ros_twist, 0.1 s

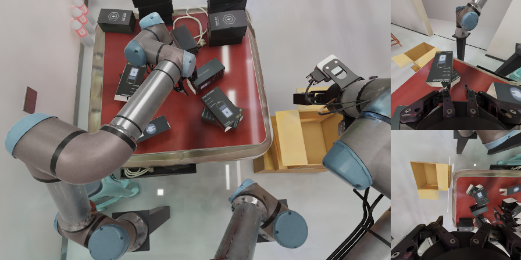R 378 -358 453, 47 1 -88, -1 100 1, 88. L 561 -8 188, -47 -35 -81, -53 85 -7, 40. Camera 145 -33 1008, 28 2 -96, -8 -100 -4

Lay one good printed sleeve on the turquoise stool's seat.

right_twist: {linear: {x: 0.000, y: 0.000, z: 0.000}, angular: {x: 0.00, y: 0.00, z: 0.00}}
right_gripper: {position: 0.088}
left_twist: {linear: {x: 0.003, y: -0.011, z: -0.007}, angular: {x: 0.00, y: 0.00, z: 0.00}}
left_gripper: {position: 0.040}
